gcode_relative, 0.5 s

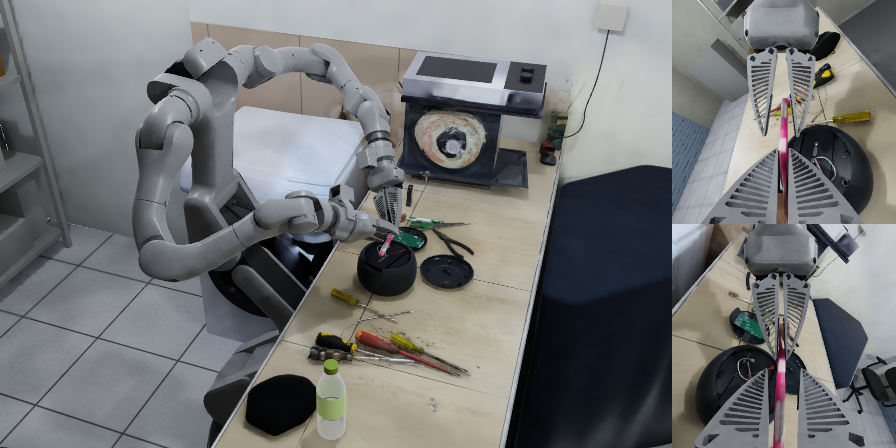R 505 -24 183, 41 71 -57, 81 -1 58, 38. L 504 26 178, 40 -71 -58, -82 0 -57, 9. Camera 893 -1461 1230, -29 77 -56, 94 35 0

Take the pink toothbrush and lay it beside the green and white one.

T1 G91 G1 X-15.6 Y-50.9 Z22.9 A-0.5 B0.1 C0.2 S73.9
T2 G91 G1 X-3.7 Y47.1 Z-10.0 A-3.1 B4.3 C11.7 S0.0
